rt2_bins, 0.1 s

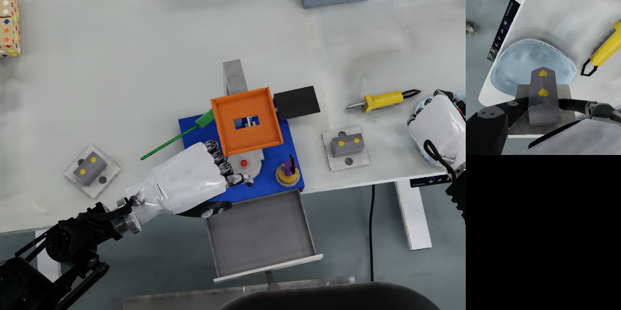R 437 -325 119, 31 -30 -90, 79 61 7, 27, tips -15 120 192, -16 175 201, -26 128 150, -48 134 144, -69 139 137. L 332 14 175, -21 -75 -63, 44 -64 62, 44, tips 57 123 193, 60 189 202, 60 135 146, 80 139 136, 101 145 128. Camera 95 35 1181, 29 -1 -96, -5 -100 0

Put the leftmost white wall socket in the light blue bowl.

0 129 127 127 128 128 128 229 128 128 128 128 128 128 128 128 128 128 128 128 128 128 128 128 128 128 128 128 128 126 128 128 128 128 128 128 128 128 128 128 128 128 128 128 128
